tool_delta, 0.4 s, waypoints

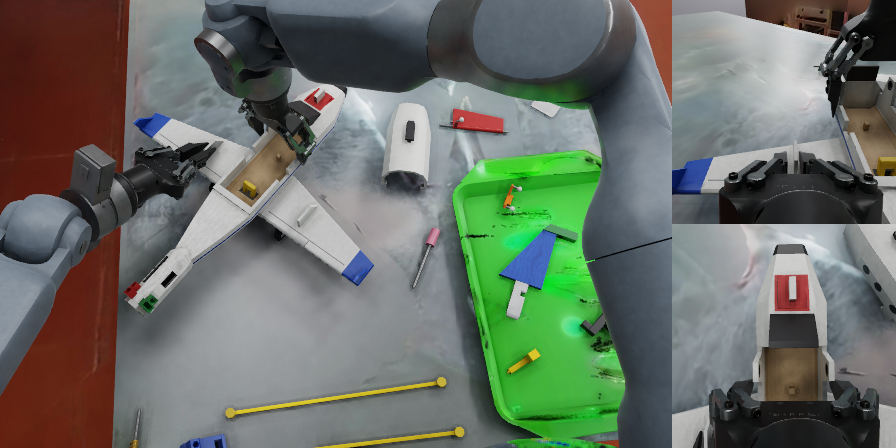R -83 826 497, 5 100 5, 79 0 -61, 82. L -201 837 502, 52 49 70, 80 1 -60, 14. Camera 900, 0 91 41, 100 0 0

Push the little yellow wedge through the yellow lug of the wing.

R498502476500500500501 L512518424499500500501
